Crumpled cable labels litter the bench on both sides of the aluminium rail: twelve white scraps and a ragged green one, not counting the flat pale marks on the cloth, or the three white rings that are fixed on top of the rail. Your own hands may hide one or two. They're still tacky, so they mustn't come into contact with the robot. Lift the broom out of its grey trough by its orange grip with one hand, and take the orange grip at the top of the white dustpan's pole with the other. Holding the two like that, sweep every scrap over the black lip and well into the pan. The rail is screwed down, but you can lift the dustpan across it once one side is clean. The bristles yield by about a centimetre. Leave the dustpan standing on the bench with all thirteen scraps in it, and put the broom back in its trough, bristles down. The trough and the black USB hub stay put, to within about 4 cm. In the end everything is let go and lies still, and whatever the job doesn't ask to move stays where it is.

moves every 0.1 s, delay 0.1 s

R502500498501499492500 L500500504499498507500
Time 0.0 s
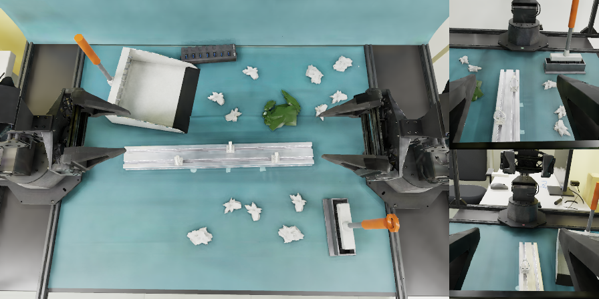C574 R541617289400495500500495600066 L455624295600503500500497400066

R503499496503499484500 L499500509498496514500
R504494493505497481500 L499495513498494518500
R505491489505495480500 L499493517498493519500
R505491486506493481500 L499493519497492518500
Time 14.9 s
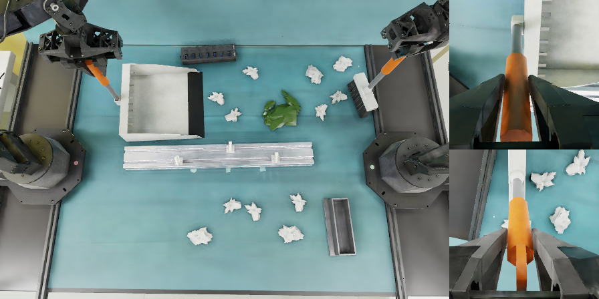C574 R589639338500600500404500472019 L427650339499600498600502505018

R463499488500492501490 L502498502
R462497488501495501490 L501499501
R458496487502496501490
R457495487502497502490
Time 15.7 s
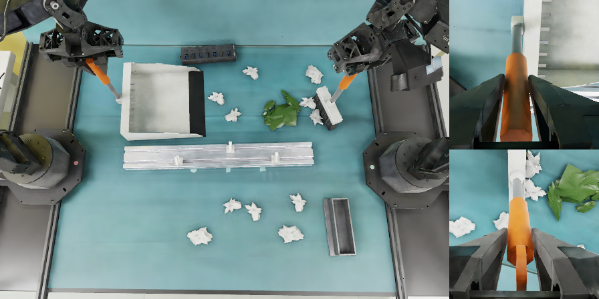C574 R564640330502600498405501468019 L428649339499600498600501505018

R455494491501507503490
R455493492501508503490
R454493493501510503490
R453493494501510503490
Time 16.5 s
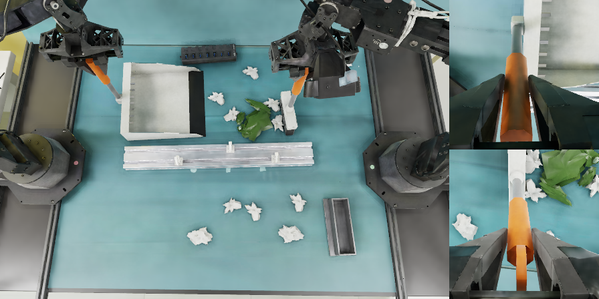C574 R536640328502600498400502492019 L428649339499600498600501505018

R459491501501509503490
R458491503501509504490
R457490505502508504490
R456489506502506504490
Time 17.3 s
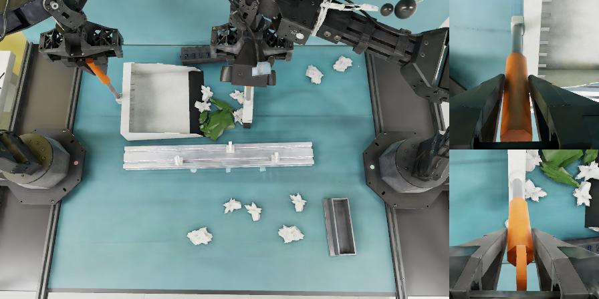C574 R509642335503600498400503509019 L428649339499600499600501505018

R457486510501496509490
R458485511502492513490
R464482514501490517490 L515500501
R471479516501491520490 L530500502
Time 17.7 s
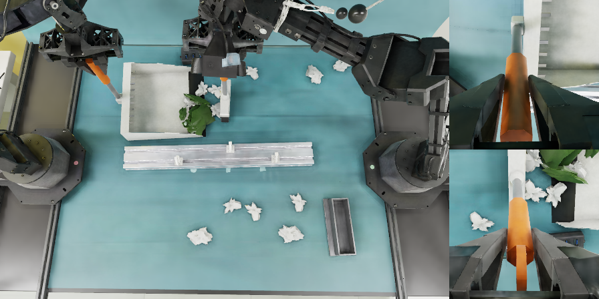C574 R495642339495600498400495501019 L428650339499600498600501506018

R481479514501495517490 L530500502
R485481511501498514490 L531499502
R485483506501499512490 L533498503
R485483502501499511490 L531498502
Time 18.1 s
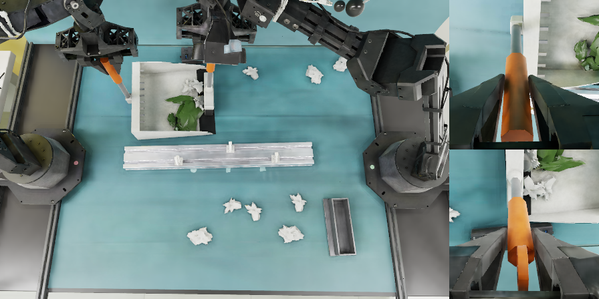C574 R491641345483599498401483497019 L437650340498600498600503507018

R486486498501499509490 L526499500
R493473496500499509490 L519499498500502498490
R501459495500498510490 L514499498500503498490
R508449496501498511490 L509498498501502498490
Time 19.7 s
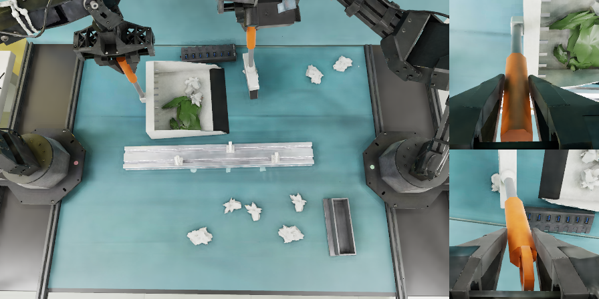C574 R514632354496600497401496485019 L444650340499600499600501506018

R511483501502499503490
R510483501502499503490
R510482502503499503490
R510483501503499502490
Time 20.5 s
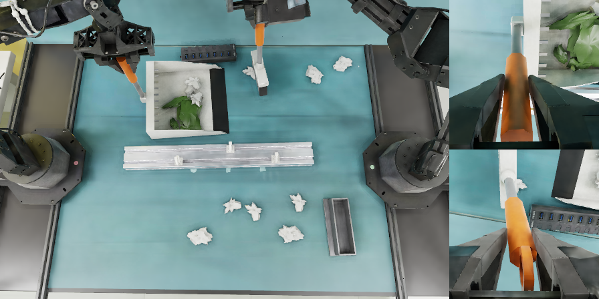C574 R518633356499600497402498482019 L444649340499600499600501506018

R502481497502500504490
R502482497502500504490
R502484498502500504490
R501490499502500503490
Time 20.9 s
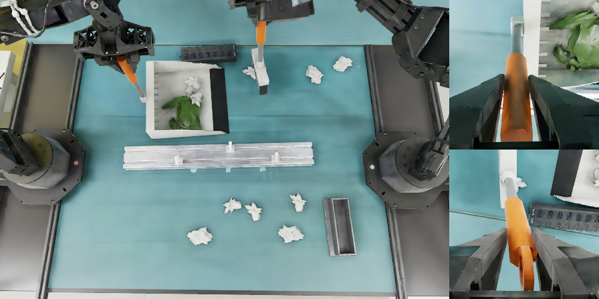C574 R519630355496600498402496482019 L444649340499600499600501506018

R500496500
hold
hold
hold
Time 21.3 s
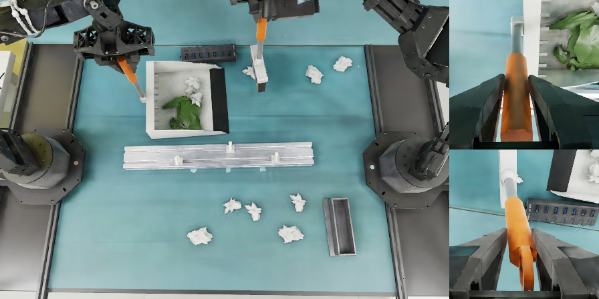C574 R519628355495600499402495482019 L444649340499600499600501506018

hold
hold
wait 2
R511502503500499501490
R522505507501499502490
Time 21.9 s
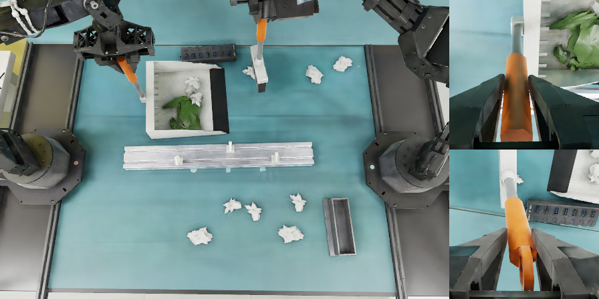C574 R520629355495600499402495481019 L444649340499600499600501506018

R529505512501499503490
R531505515501499504490
R520516510
R508526504
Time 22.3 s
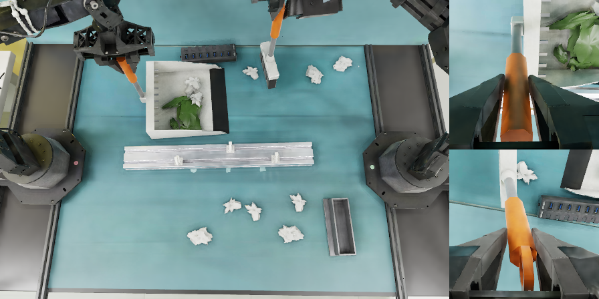C574 R530631360491600501402491480019 L444649340499600499600501506018

R498524498
R495518496
R481509491499497500490
R468504486499496500490
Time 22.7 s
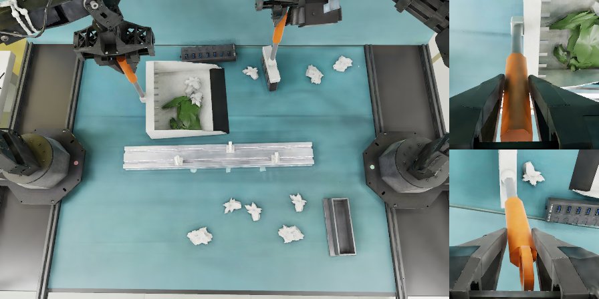C574 R530638360491600500402491480019 L444649340499600499600501506018

R462503484499496500490
R459502482
R460503484
R459502484
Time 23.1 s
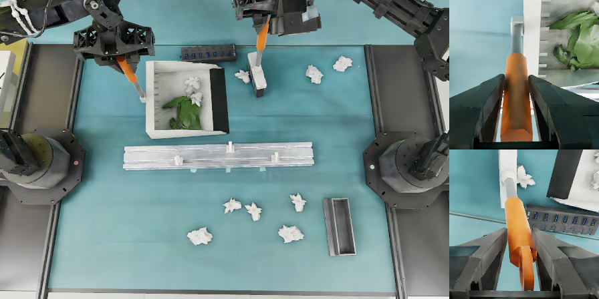C574 R518638355491600499403491477019 L444649340499600499600501506018

R459502485
R458500483500500502490
R457498482499501504490
R460497483499502505490
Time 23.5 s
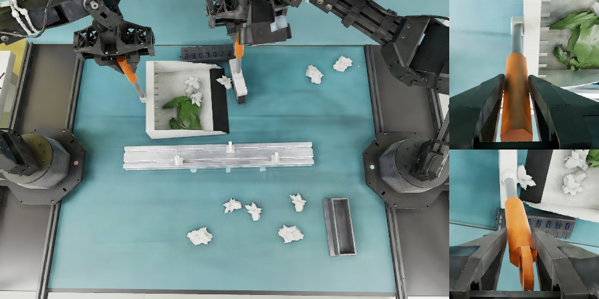C574 R504637350489599499403489478019 L444649340499600499600501506018

R460499482498503509490
R458501482497505513490
R464500486498504512490
R473501490499503508490
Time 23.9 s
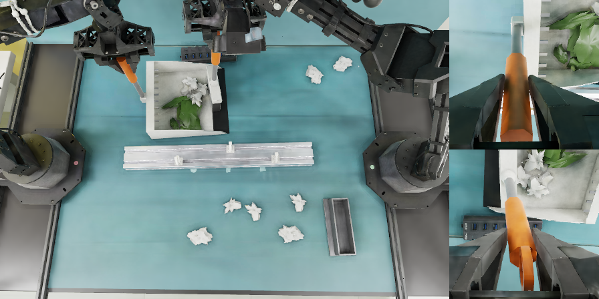C574 R492637345478597498404478483019 L444649340499600499600501506018

R480501493499502505490
R490488496499501506490
R500474498499500507490
R509468499499501505490
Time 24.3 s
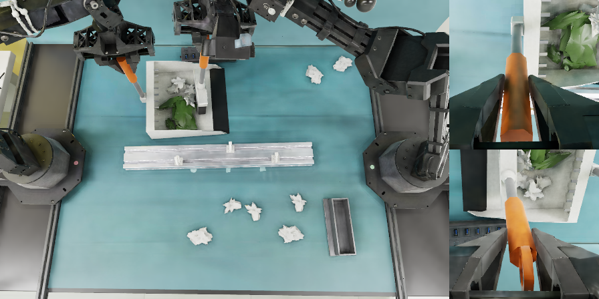C574 R489636343474596497405474485019 L444649340499600499600501506018

R517463500500502503490
R528472503501503499490
R536482505502503497490
R540491506502503495490
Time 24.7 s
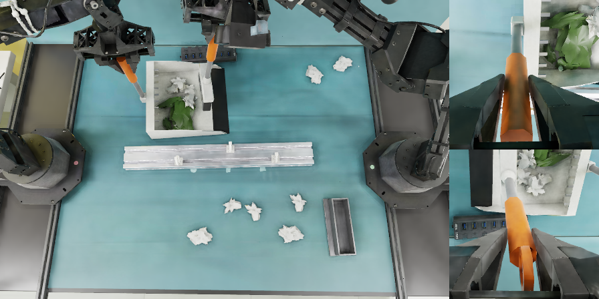C574 R498628344474597498404474487019 L444649340499600499600501506018

R542496507501503495490
R542498509501503496490
R541499508500503498490
R541500509500502498490 L506500500
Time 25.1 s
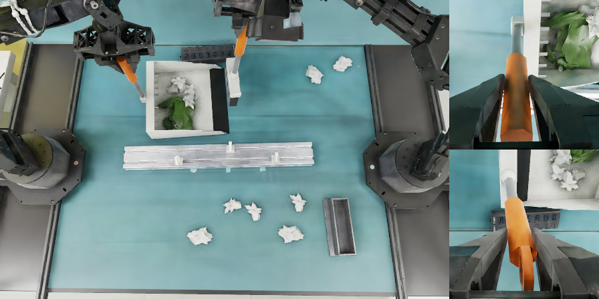C574 R513627346480598499403480490019 L444649340499600499600501506018

R540502509500502498490 L512500500499499500490
R539503509 L518500500
R540504510500502498490 L521500499500498500490
R540504511500502498490 L524500498
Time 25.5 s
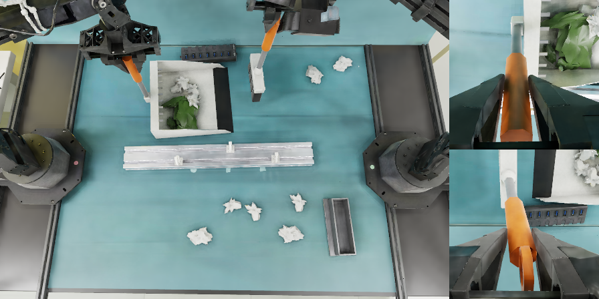C574 R527627348482598500402482491019 L448650340499600498600501507018

R538504510500502498490 L524499498500498499490
R538505511500502498490 L526499499
R538505511500502498490 L527499499500498500490
R538506511500502497490 L528499499500497500490
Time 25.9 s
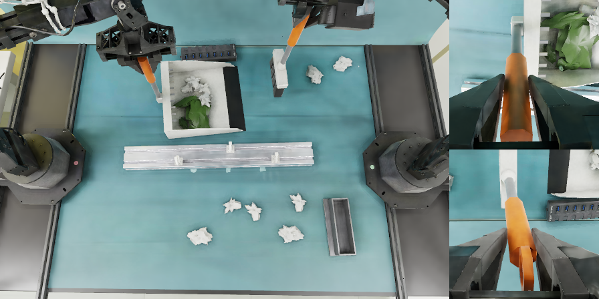C574 R541627351483599501402483493019 L457650340499600499599501510018

R538506511500502497490 L529499498
R538506512499502498490 L530499499500498500490
R537507512499502498490 L529499498500498500490
R538506512499502498490 L530499498500498499490
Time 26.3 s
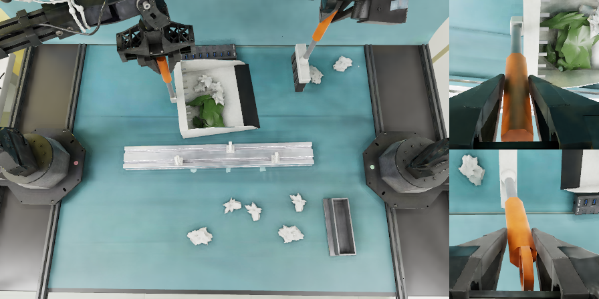C574 R555627355485599502401485495019 L467650340498600499599502513019

R538507512498501498490 L531499498500498499490
R536507511498501497490 L529499498500498499490
R536508512498502497490 L529499497500498500490
R537508512498501498490 L528499497500498500490
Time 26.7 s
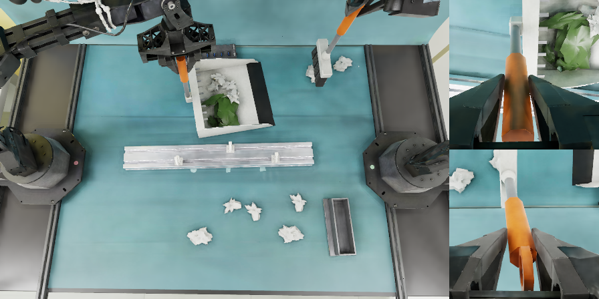C574 R568628358487599503401487496019 L477650340499600499599501516019

R538508513498502498490 L528499496500498500490
R539508513498502498490 L527499497500498500490
R538508512498502497490 L525499497
R535507512498501497490 L523500497500498500490
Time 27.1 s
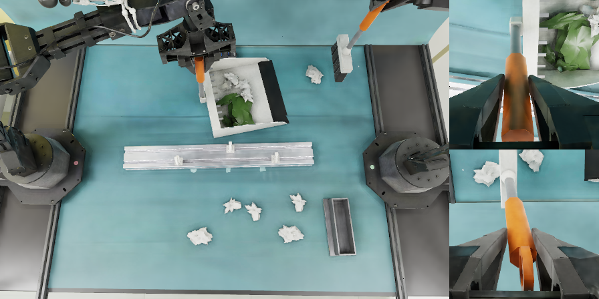C574 R582629362488599503401488498019 L486650340499600499598501519019

R523507508498501498490 L515499497
R519507507 L511499497
R516507507 L510499497
R517507507 L509499497
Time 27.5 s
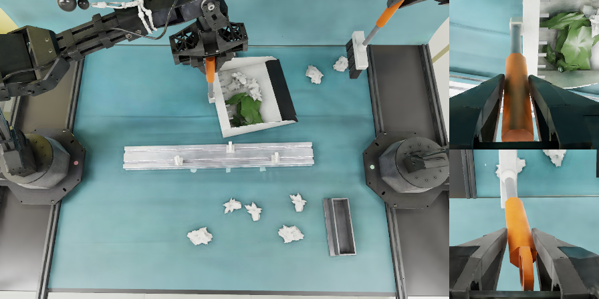C574 R590629364490599504401490498019 L491650340499600499598501520019

R515507507498501499490 L508499496
R512507505497501498490 L506500496499499500490
R509507505497500499490 L506500496
R509507505497500499490 L504499496
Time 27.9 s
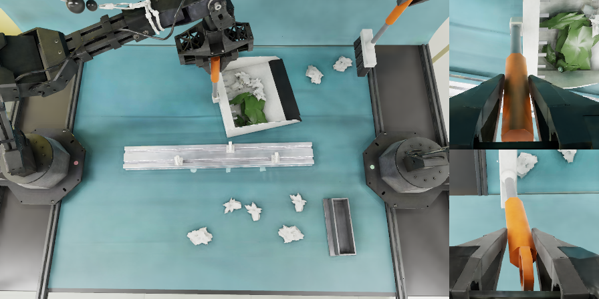C574 R595629365490599504400490499019 L493650340499600499598501521019

R509507506 L504500497
R508508506 L504499496
R506508506497500499490 L504500497
R504508505497500499490 L503499496
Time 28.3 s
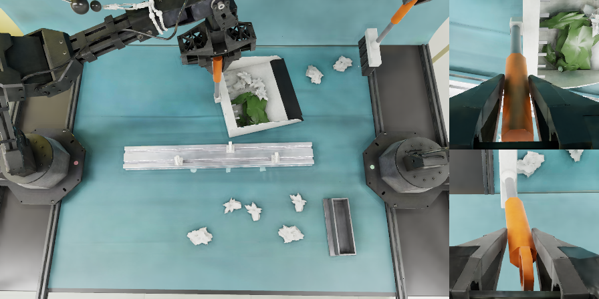C574 R598629366490599504400490499019 L495650340499600499598502522019

R501507504 L502499496
R500507504 L501500496
R500507504 L501499496
R500507504 L501500496
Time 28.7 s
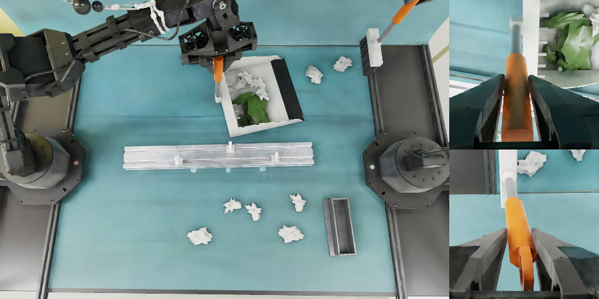C574 R598630366491600503400491500019 L495650340499600499598502522019

R500504503 L501500496
R500502502 L501499496
L501500496
L501500496
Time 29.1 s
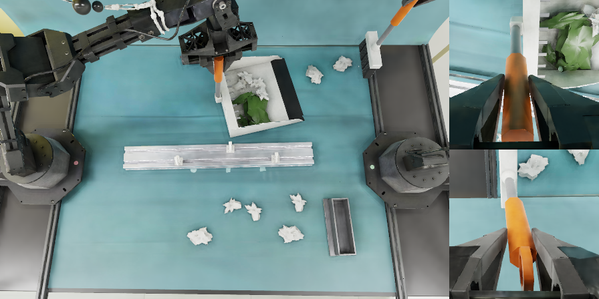C574 R598631367491600501400491500019 L495650340499600499598502522019

L501500497
L500499497
L501500497
L501500497
L501499497
R500511501500499500490 L500500498
R500523503499498500490 L500499497
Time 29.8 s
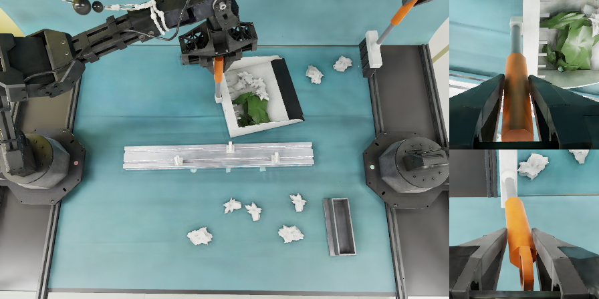C574 R598631367491600502400491499019 L495650340499600499598502522019

R497525501 L500499498
R495521498498499500490 L500499498
R484513493498496500490 L500499498
R472508489498493500490 L500500498
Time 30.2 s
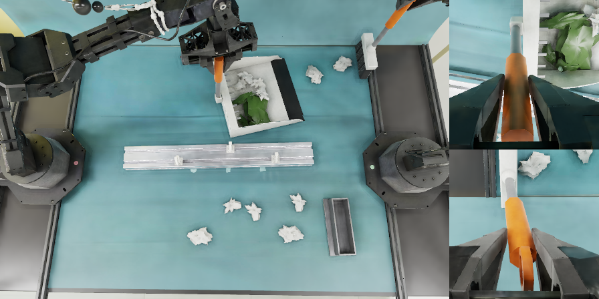C574 R597637368491600502400491497019 L495650340499600499598502522019

R461506486498492500490 L500500498
R458505485498492499490 L500499498
R461505486498493500490 L500499498
R462504486499494500490 L500499498
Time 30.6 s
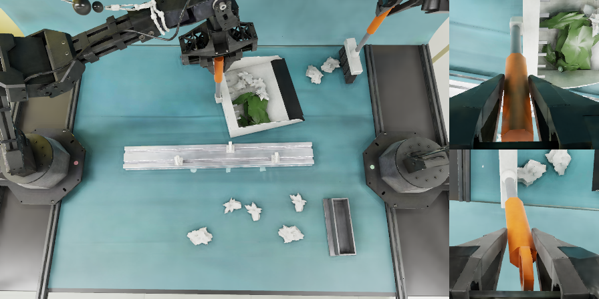C574 R584638365491600500401491487019 L495650340499600499598501522019

R461502487500496500490 L500499498
R462501488500496500490 L500499498
R461500488500497500490 L500499498
R460500488500497500490
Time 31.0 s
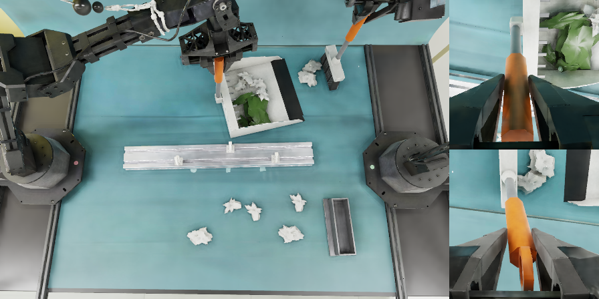C574 R571638361492600499402492483019 L495650339499600499598501521019

R462500489
R461500489
R460498488 L499500503
R459498488500500501490 L499500503
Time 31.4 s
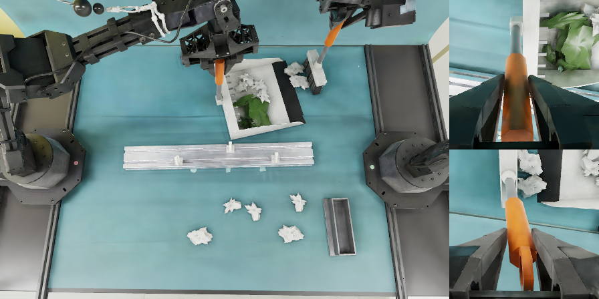C574 R558638358492600498402492482019 L495650338499600498598501521019

R458497486500499504490 L499500503
R458496486500498505490 L498500503
R458494486499498506490 L499500503
R459496486499498506490 L499500502
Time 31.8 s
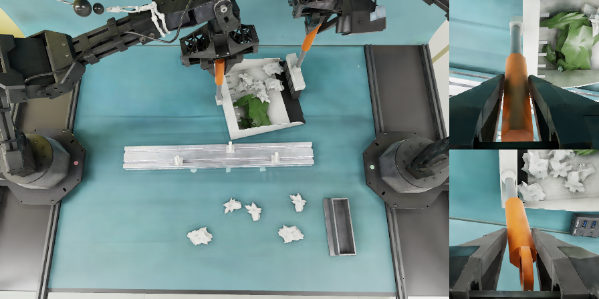C574 R544637354488599498403488480019 L495650338499600498598501521019

R459497486499498507490
R467499488499498505490
R475498491499499504490
R487476494
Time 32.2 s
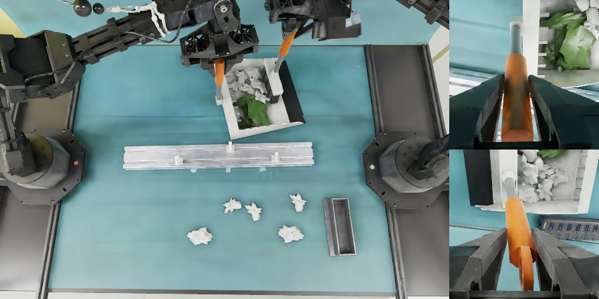C574 R533638351483599496404483478019 L495650338499600498598501521019

R493453497
R501453483500504500490
R506467470501508498490
R508476464501508497490
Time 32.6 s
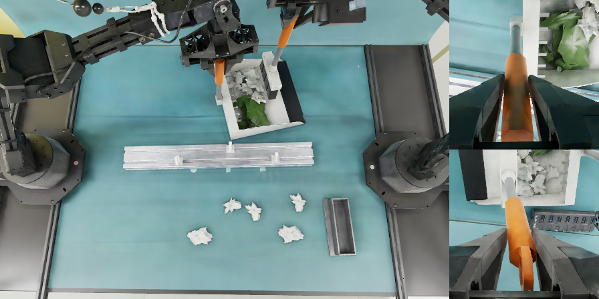C574 R533626348484599497403484484019 L495650338499600498598501521019

R513476462501505498490
R520480463501504498490
R522484468500504499490
R523485467
